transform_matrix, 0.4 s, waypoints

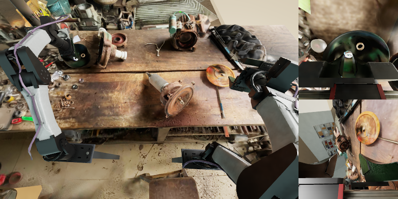R 357 -426 184, 85 -22 -48, -47 12 -88, 76. L 563 456 30, 49 8 -87, 20 -98 3, 28. Camera -18 -68 613, 44 4 -89, 5 -100 -2
right matrix: -0.254 -0.466 0.847 0.357 -0.967 0.124 -0.222 -0.426 -0.002 -0.876 -0.482 0.184; gripper: 0.076
left matrix: 0.846 0.202 0.494 0.563 0.190 -0.979 0.076 0.456 0.499 0.029 -0.866 0.030; gripper: 0.028

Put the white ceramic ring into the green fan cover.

right matrix: -0.259 -0.458 0.850 0.356 -0.966 0.124 -0.227 -0.425 -0.002 -0.880 -0.475 0.183
left matrix: 0.802 0.226 0.553 0.578 0.186 -0.974 0.127 0.467 0.567 0.001 -0.823 0.040; gripper: 0.000
